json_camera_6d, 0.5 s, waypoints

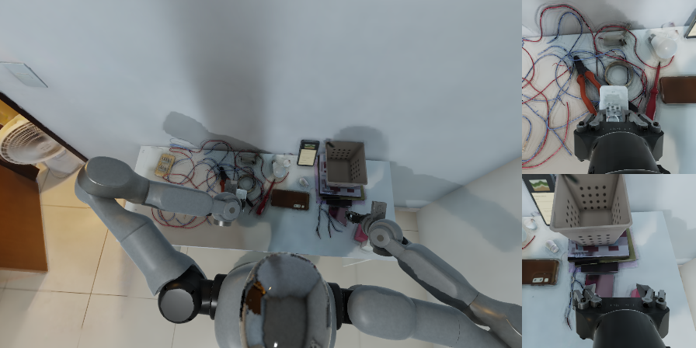R 384 156 1149, 5 -9 99, 99 11 -4, 78. L -100 111 1201, 5 1 100, 99 15 -5, 30. Camera 1255, 0 -37 -93
{"right": {"position": [0.384, 0.156, 1.149], "rotation": [0.106, -0.990, -0.094, 0.993, 0.111, -0.044], "gripper": 0.078}, "left": {"position": [-0.100, 0.111, 1.201], "rotation": [0.154, -0.988, 0.003, 0.987, 0.153, -0.049], "gripper": 0.030}}

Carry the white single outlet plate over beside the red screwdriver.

{"right": {"position": [0.384, 0.157, 1.149], "rotation": [0.106, -0.990, -0.094, 0.993, 0.111, -0.043], "gripper": 0.079}, "left": {"position": [0.055, 0.177, 1.194], "rotation": [0.079, -0.997, 0.011, 0.996, 0.079, -0.035], "gripper": 0.014}}
